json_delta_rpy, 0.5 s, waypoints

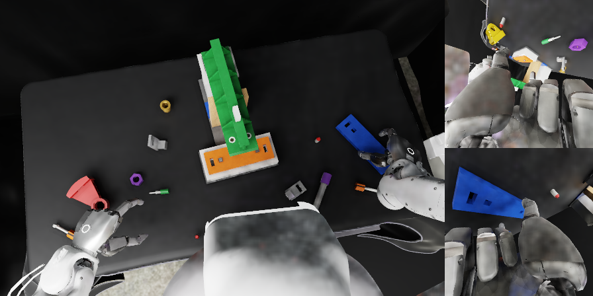R 383 -425 39, 29 18 -94, -54 84 0, 75, tips -54 -54 198, -51 -143 199, -22 -78 94, -2 -80 88, 17 -86 79. L 255 260 129, 13 -58 -80, 99 2 15, 73, tips -61 56 192, -62 143 193, -27 82 91, -7 83 86, 12 89 76. Camera 188 52 1101, 23 -3 -97, -13 -99 0

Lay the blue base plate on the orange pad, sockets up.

{"right": {"position": {"x": -1.5, "y": -3.8, "z": -19.9}, "grip": 0.82, "thumb": {"thumb_x": 0.1, "thumb_y": -0.3, "thumb_z": 0.0}, "index": {"index_x": 0.1, "index_y": 0.3, "index_z": 0.0}}, "left": {"rotation": {"roll": 0.0, "pitch": 0.0, "yaw": 0.1}, "grip": 0.78, "thumb": {"thumb_x": 0.3, "thumb_y": 0.7, "thumb_z": 0.1}, "index": {"index_x": 0.4, "index_y": -0.9, "index_z": 0.1}}}
